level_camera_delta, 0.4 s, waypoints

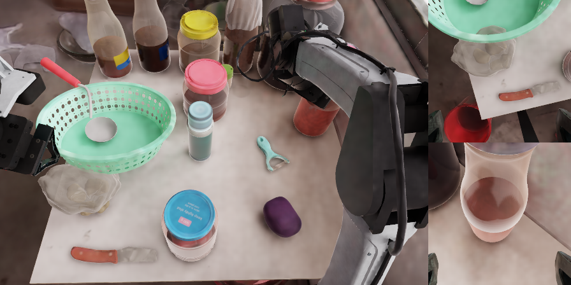R 248 482 486, 56 70 44, 67 -8 -74, 93. L -271 384 234, 4 94 33, 97 4 -22, 87. Camera 718, 3 83 55, 100 -4 0

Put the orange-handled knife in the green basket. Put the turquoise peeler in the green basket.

R452507476496458505492 L514565473494543513491
